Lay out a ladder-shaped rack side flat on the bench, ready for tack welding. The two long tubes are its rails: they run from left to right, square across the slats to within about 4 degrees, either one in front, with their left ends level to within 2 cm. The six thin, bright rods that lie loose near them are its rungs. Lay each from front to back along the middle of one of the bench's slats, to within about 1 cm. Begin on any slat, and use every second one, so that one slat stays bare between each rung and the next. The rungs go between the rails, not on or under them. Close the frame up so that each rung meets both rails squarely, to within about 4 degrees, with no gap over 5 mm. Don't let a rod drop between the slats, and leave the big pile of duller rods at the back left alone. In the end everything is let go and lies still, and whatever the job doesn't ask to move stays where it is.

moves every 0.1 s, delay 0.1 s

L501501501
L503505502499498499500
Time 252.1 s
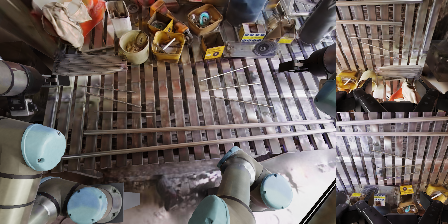C567 R603640349496589545400499494088 L407637335498588547400500495087

L506510505499496497500
L509517508498493495500
L512522511497491494500
L515528512496489493500
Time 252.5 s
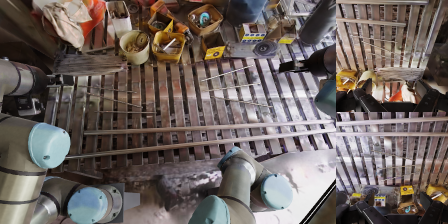C567 R603640349496589545400499494088 L409641337499589546401504489087

L518532513495487492500
L521537512494486491500
L523540512494484491500
L524544511493482491500
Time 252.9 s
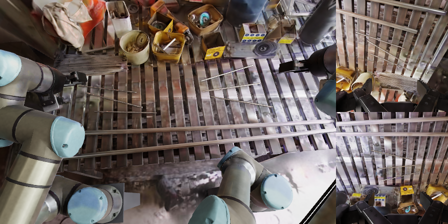C567 R603640349496589545400499494088 L416652341501592540405513472087

L525547509493480491500
L525550507492480491500
L526552504492479491500
L526553502492478492500
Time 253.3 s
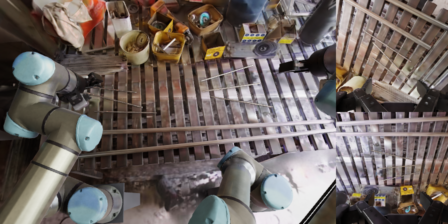C567 R603640349496589545400499494088 L424669344502595532416519449087

L526553498491477492500
L525553495491476493500
L523553492491476494500
L522552489492476496500
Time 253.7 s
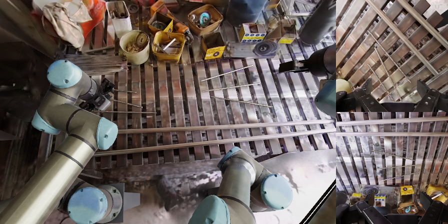C567 R603640349496589545400499494088 L433688343504597522437519425087

L519550487492477496500
L518548485492477497500
L515546484492478497500
L514542483493479499500
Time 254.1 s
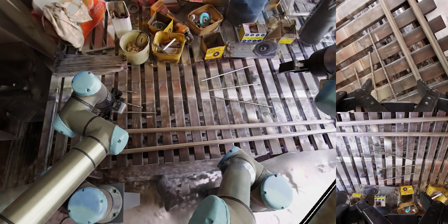C567 R603640349496589545400499494088 L440706338503599513463513408087

L511539482493480499500
L509535482494482500500
L507531483494483500500
L506526484496485501500
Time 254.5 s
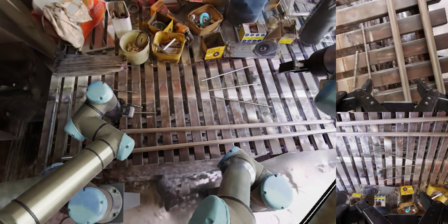C567 R603640349496589545400499494088 L444720332502600505486506401087

L505522486496487501500
L503518488497490501500
L502513492497493500500
L501508495499496500500
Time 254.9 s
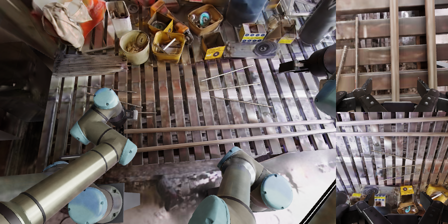C567 R603640349496589545400499494088 L445727327500600501502501400087

L501504498
hold
hold
hold
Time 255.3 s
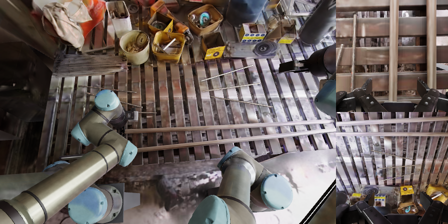C567 R603640349496589545400499494088 L445729326500600500504500400087

hold
R501502501500501500500
R505508502499504502500
R510518504497508504500
R515529506495513506500
R519538507494517507500
R522546507493521508500
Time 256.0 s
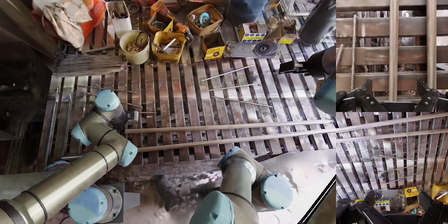C567 R607647351497591541400494506088 L445729326500600500504500400087

R523553506492524509500
R524559505491527509500
R523564502490530509500
R521568498489531509500
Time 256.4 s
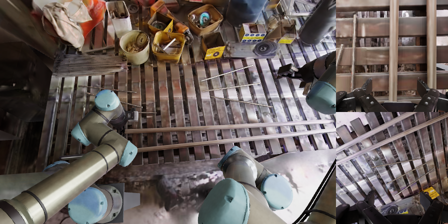C567 R615666353498594533408485537088 L445729326500600500504500400087

R518570494489532509500
R516570490490532508500
R513569487490533506500
R510566483490532505500
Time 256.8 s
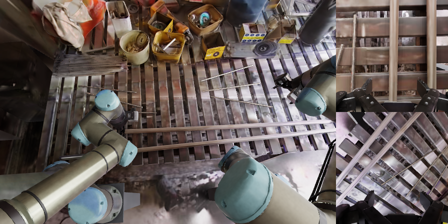C567 R621691350498598521432484571088 L445729326500600500504500400087

R506563481490531504500
R503558479491529503500
R501552479491528502500
R499545479492524502500
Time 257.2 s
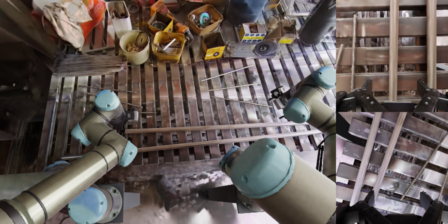C567 R624713344500600509465491593088 L445729326500600500504500400087

R498538481493521501500
R498531483495517500500
R498522487496513500500
R499513491498508500500
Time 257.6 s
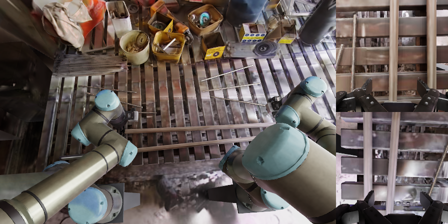C567 R623726337500600501490499599088 L445729326500600500504500400087

R499506496499503500500
R500502499
hold
hold
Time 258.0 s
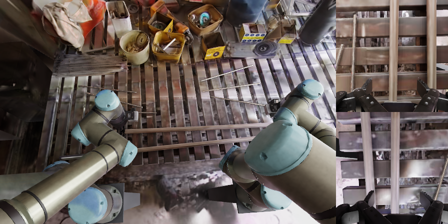C567 R623729335500600500494500600088 L445729326500600500504500400087

hold
R500506500500500500461 L500506500500500500461
R500512500500500500461 L500512500500500500461
R500517499500500500462 L500516500500500500462
R500515499500500500478 L500515500500500500478
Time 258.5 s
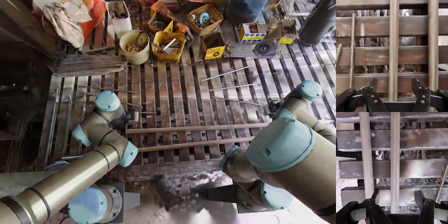C567 R623731335500600500494500600063 L445732326500600500504500400062

R500515499500500500493 L500515500500500500493
R500516499 L500516500
R500517499 L500516500
R500515499 L500515500
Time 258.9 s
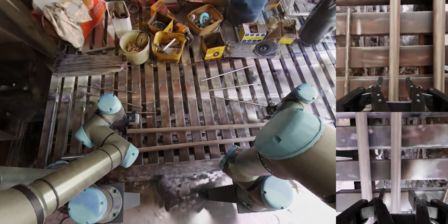C567 R623737335500600500494500600049 L445737326500600500504500400048

R500512500 L500511499
R500509500 L500508499
R500506500500500500493 L500505500500500500493
R500504499500500500493 L500504500500500500493
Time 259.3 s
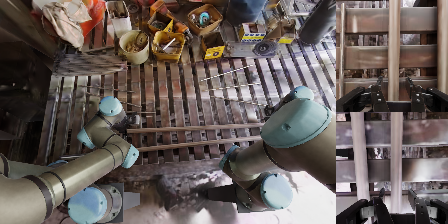C567 R623741335500600500494500600048 L446741326500600500504500400047

R500502499500500500460 L500502500500500500460
R500500499500500500460 L499500500500500500460
R500499500500500500460 L500499500500500500460
R499499500500500500476 L500499500500500500476
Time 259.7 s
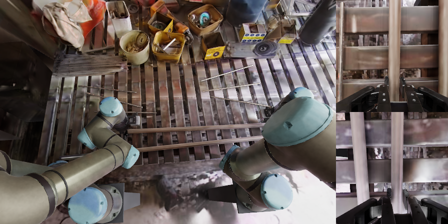C567 R623742335500600500494500600023 L445742326500600500504500400021

R500499500500500500479 L500499501500500500481
R500499500500500500479 L500498501500500500481
R499497500500500500479 L499496500500500500481
R498495500 L498495500
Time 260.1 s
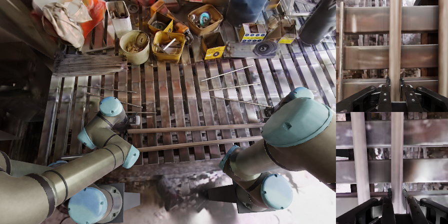C567 R623741335500600500494500600021 L445741326500600500504500400018

R493495500 L493496498
R488497499 L489497496
R484498498 L485498493
R485499497 L485499493500499500490
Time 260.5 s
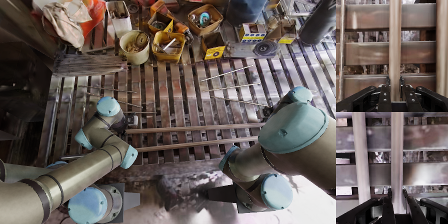C567 R620740335500600500494500600021 L443740325500600500504500400018

R485499497 L485500493
R485500498500499500490 L485500493
R484499498 L484500493
R485500498 L485500493
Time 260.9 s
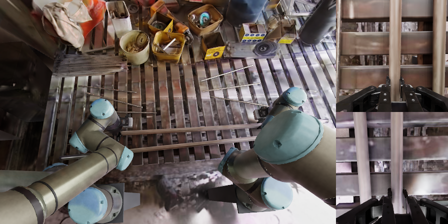C567 R615740334500600500493500600021 L437740323500600501505501400018

R485500497 L485500493499499500490
R485500497500499500490 L485501492
R484500498 L484501492
R485500498 L485501493
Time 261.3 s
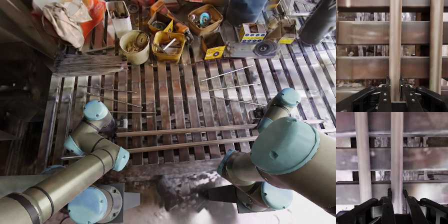C567 R609740333500600500492500600021 L432740321500600500506500400018

R485500498 L485500493
R485499497 L485500493500499500490
R484500497500499500490 L484500492
R485500497 L485501493
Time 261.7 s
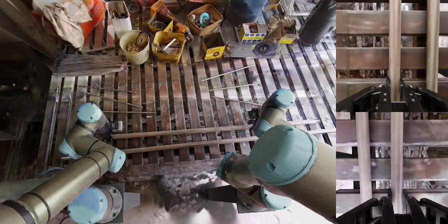C567 R604740332500600500492500600021 L427740319500600500507500400018

R485500498 L486501493
R485499498 L486501493
R484500497 L485500493500499500490
R484500497500499501490 L485500493
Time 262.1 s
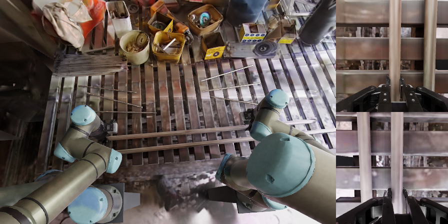C567 R599740332500600500491500600021 L422740316500600500507500400018

R484500497 L485500493
R484500498 L485500493
R484500497 L484501492500499500490
R485500498 L485501493
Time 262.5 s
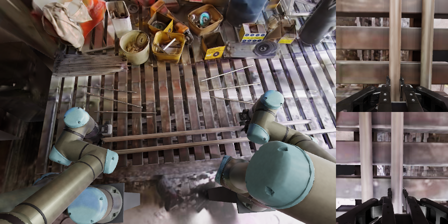C567 R593740331500600500490500599021 L416740314500600500508500400018

R485500497500499500490 L485501493
R485500498 L485500493
R484500497 L485500492
R485500498 L486500492
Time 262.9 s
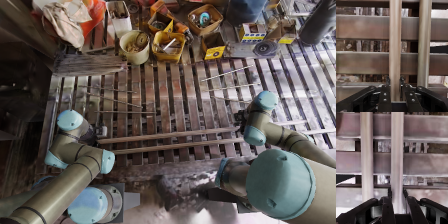C567 R588740330500600500489500599021 L411740312500600500509500400018

R489502498 L489503494500499500490
R492504498 L492505496
R496504499 L496505498
R498503500 L498503498
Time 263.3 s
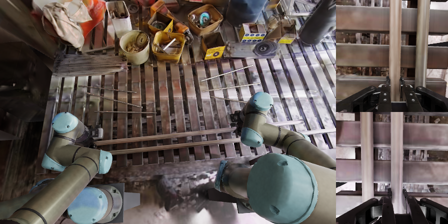C567 R584741329500600500489500599021 L407741311500600501510501400018

R500502500500499500514 L500502499499500500516
R500501500500500500514 L500501499499500500516
R500499500500500500517 L500500500500500500519
R500498500500500500510 L500499500500500500512
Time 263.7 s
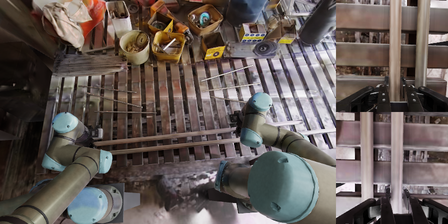C567 R584741329500600500489500599032 L407741310500600500510500400030

R500485502 L500486502
R500472504 L500472503
R499466516500492500495 L503466516501508500495
R497472526500485500495 L504471526501516500495
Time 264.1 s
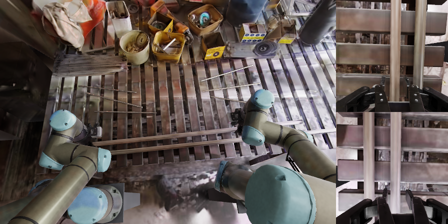C567 R584735330500600500488500599038 L407735311500600500509500400037

R497479531500482500493 L505480530500519500493
R497483526500485500500 L504483526500516500500
R499491515500491500500 L502491514500509500500
R499497506500496500500 L501496506500504500500
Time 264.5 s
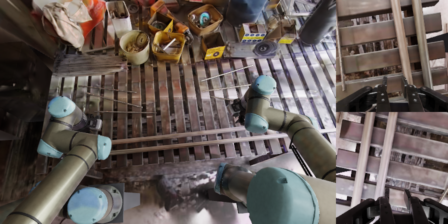C567 R583727340500600500469500595031 L409728320500600500489500401030

hold
hold
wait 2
L502498508
L505493528
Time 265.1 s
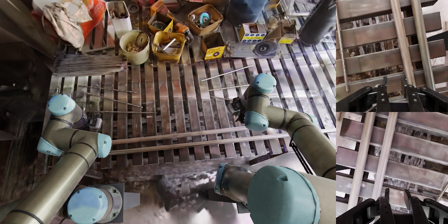C567 R583727340500600500467500594031 L409727321500600500487500401030

L510488557
L514487583
L516493600
L517502608
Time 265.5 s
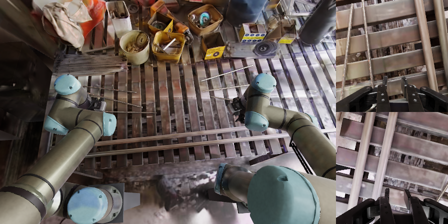C567 R583727340500600500467500595031 L413723343500600500487500401030

L517512606
L515519595
L511521575
L507517548
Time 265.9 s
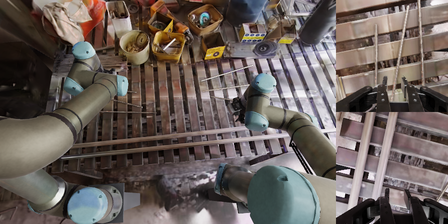C567 R583727340500600500467500595031 L419727379500600500487500401030

L503509521
L500503505
hold
hold
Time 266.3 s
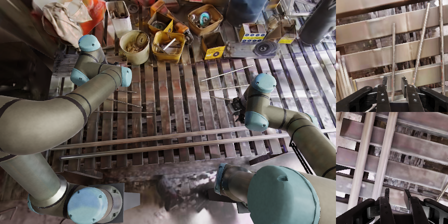C567 R583727340500600500467500595031 L421730388500600500487500401030

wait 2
R501498506
R502494522
R503489546
R502487568
R500489585
R496494596
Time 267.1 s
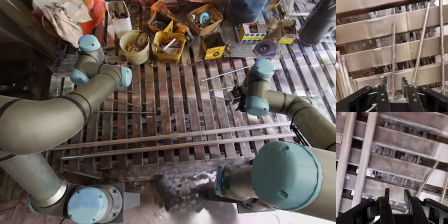C567 R584724358500600500467500595031 L420730388500600500487500401030

R492502601
R488509598
R486515590
R484518576
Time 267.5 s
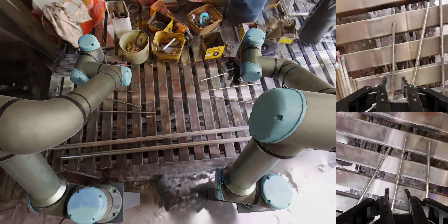C567 R581725393500600500467500595031 L420730388500600500487500401030

R486518559
R490513536
R495506516
R498501504
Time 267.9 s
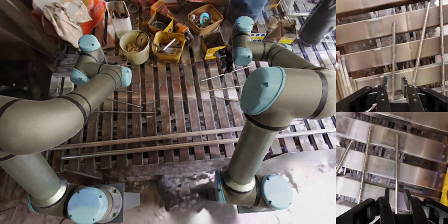C567 R577730412500600500467500595031 L420730388500600500487500401030

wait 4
R500506500 L501506500
R500512500 L501512500
R501517499 L501517500
R501514499 L501514499
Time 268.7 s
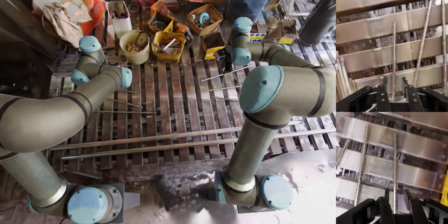C567 R576733413500600500467500595031 L420732388500600500487500401030

R500514499 L501514499
R500515500 L501515499
R500518499 L501518499
R500515499 L501515499
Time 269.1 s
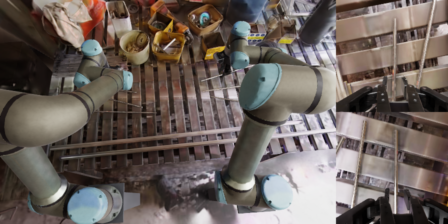C567 R577738413500600500467500595031 L420738388500600500487500401030

R500511499 L501511499
R500508499 L501508499
R500506499 L501506499
R500504499 L501504499
